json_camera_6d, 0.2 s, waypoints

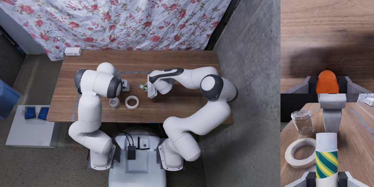R 43 -42 1314, -70 31 64, 1 -89 45, 26. L -187 -18 1394, 1 46 89, 100 1 -1, 25. Camera 1257, -1 -46 -89
{"right": {"position": [0.043, -0.042, 1.314], "rotation": [-0.710, -0.326, -0.624, 0.012, -0.892, 0.452], "gripper": 0.026}, "left": {"position": [-0.187, -0.018, 1.394], "rotation": [0.011, -0.887, 0.462, 1.000, 0.006, -0.013], "gripper": 0.025}}

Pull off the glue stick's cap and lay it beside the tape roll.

{"right": {"position": [0.043, -0.042, 1.314], "rotation": [-0.711, -0.326, -0.623, 0.012, -0.891, 0.453], "gripper": 0.015}, "left": {"position": [-0.187, -0.016, 1.401], "rotation": [0.012, -0.889, 0.458, 1.000, 0.006, -0.015], "gripper": 0.015}}
